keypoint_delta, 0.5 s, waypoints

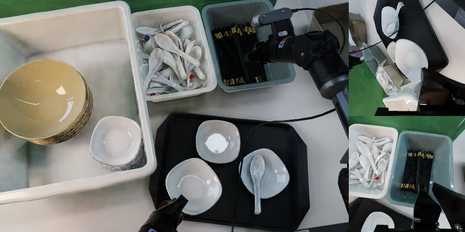R 231 623 411, -16 84 52, 95 -1 31, 27. L 5 660 18, 35 81 47, -56 58 -59, 2. Camera 793, 0 94 34, 100 0 0

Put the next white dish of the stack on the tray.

R500500500496500499504500502 L500580500510496503505501496
